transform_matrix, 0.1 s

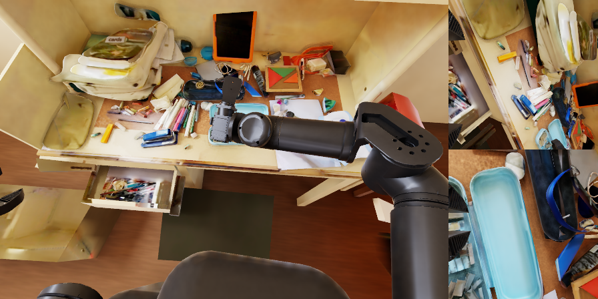R 536 34 60, 49 -1 -87, -12 -99 -5, 22. L 262 539 201, 69 -43 -59, -50 -86 4, 94. Camera 148 19 714, 41 3 -91, 7 -100 0
right matrix: 0.866 -0.116 0.487 0.536 -0.128 -0.992 -0.009 0.034 0.484 -0.054 -0.873 0.060; gripper: 0.022
left matrix: 0.525 -0.500 0.688 0.262 -0.262 -0.865 -0.428 0.539 0.809 0.045 -0.586 0.201; gripper: 0.094

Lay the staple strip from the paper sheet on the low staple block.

right matrix: 0.766 -0.205 0.609 0.533 -0.236 -0.971 -0.029 0.010 0.597 -0.121 -0.793 0.056; gripper: 0.023
